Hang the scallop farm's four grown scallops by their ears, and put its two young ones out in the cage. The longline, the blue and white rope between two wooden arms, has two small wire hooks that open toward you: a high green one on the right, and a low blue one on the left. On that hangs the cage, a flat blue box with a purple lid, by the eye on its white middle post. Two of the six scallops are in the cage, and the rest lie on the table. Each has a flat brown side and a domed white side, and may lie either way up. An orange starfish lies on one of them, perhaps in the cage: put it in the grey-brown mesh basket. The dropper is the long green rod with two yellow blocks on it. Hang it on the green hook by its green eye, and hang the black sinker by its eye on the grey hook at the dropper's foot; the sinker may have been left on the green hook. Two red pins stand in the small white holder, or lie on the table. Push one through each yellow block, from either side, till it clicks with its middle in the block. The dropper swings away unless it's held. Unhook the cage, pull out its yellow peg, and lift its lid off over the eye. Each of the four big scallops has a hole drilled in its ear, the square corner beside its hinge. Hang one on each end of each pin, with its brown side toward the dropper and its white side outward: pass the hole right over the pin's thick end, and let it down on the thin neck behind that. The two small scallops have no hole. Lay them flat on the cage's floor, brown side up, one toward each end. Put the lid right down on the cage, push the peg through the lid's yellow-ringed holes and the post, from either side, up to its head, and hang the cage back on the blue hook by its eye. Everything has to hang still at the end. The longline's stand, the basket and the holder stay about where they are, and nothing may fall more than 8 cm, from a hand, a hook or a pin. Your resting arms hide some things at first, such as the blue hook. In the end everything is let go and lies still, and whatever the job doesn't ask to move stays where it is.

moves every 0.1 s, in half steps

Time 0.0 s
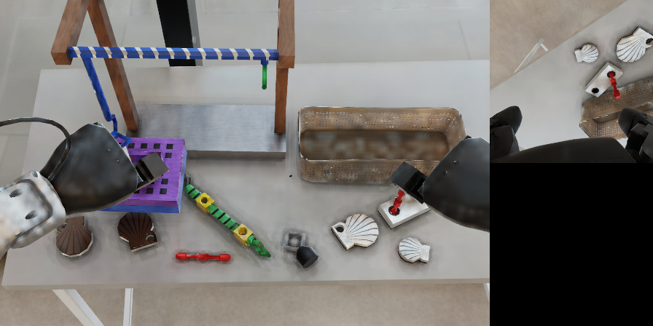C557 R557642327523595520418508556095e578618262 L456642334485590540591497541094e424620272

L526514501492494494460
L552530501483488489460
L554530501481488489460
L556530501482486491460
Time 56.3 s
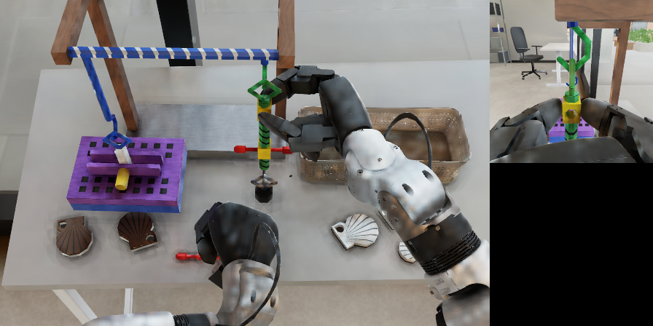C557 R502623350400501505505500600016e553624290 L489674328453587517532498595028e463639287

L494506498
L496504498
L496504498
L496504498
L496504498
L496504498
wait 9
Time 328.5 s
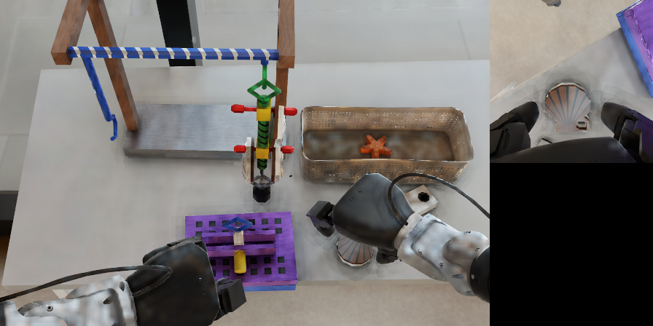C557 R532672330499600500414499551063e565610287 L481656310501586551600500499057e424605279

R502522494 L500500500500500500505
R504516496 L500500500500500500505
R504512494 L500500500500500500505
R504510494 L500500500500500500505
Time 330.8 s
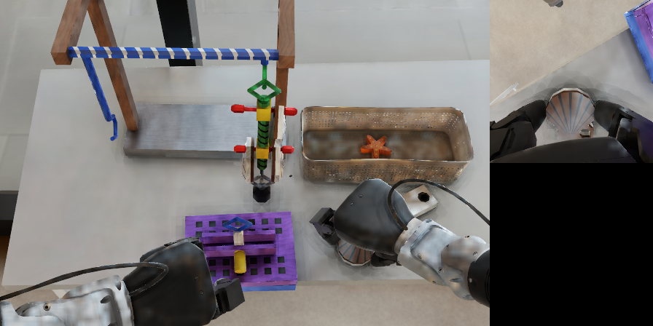C557 R533673330500600499414501551047e565611287 L479656309501588548600498501062e423603277

R484442499500500508490 L463494490465484482516
R474432499501500516490 L466490492463482480511
R454430496501502526490 L467492490465482480509
R440432495502502534490 L467492490465484480507
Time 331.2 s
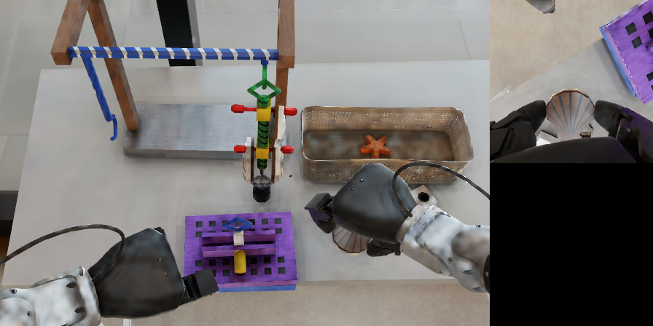C557 R530664329494600500414495551047e567606285 L473655307506595531599490512070e422599273

R450448496501502528490 L478494495475490485506
R450448500503502530490 L480492499477490485506
R444442501504502534490 L482492501475488483505
R448448503503502530490 L482492503477488487505
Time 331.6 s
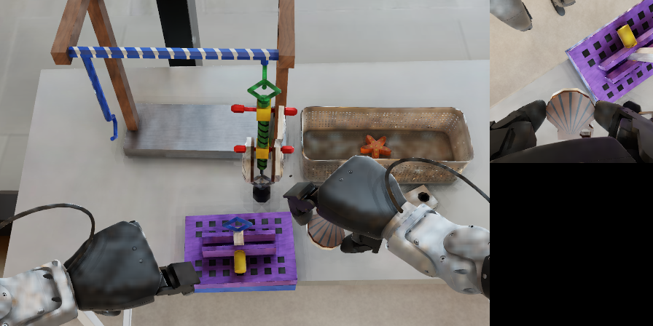C557 R520655328475597500417478552047e568604285 L469654306514598514596483522071e421597270

R446446501504502532490 L488490505475486485505
R442442501504502536490 L490490508473484485505
R448450499503500530490 L493492510479486487505
R444456497504502534490 L495490512477486485505
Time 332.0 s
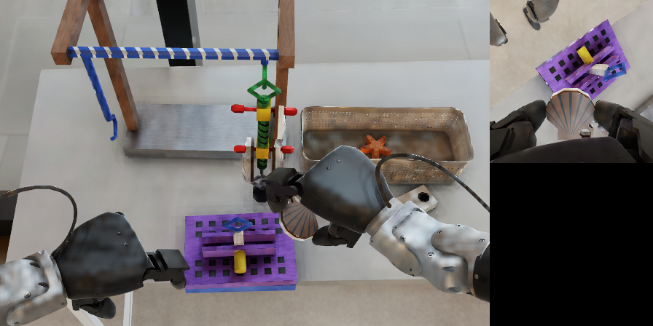C557 R511648327458591502423464552047e567605286 L467654306521598501592480532071e421597271

R436458495504502538490e490530506 L497490514471484483505
R426460496502502546490e483542511 L499488516465482480505
R426458500504504546490 L497488518465480480505
R426462500506504546490 L497488516465480478505
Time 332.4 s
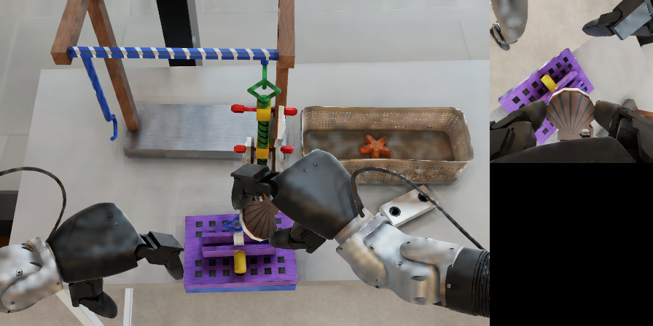C557 R498643326438578502434446552047e564612288 L467652308532593484586478545071e422598273

R430466499506506546490 L497486516465480478505
R432468501504506546490 L497486518465480478505
R430468501504504546490 L497488516463480478505
R456476502503504530490 L497488516463480478505
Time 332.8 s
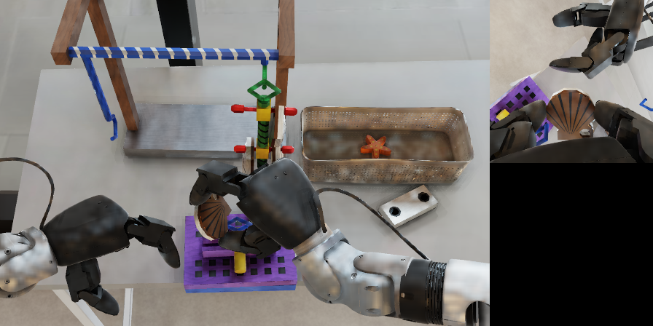C557 R487640325421562504449432552047e557619290 L467651309544585470579479558071e423600275

R482482505503502516490 L497486518465480480505
R500488506502502506490 L495486518465480480505
R498490502 L495486518465478478505
R498490500 L495486518465478478505
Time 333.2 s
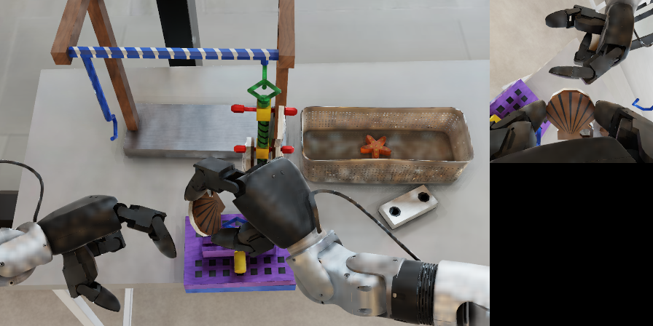C557 R485639325418557506454429553047e555621290 L467650311558569456569487571071e423602277

R498490500 L495486520465478478505
R498492498 L495486520465478480505
R498496498 L495488520465478480505
L495488520465478480505
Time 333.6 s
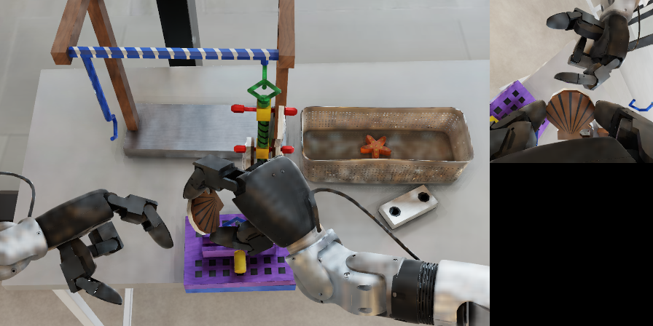C557 R485638325417556506455428552047e555621290 L467648312571550450559496581071e424604278

L495488520465478480505
L497488522467478480505
L497490522465478480505
L505488526465480480505
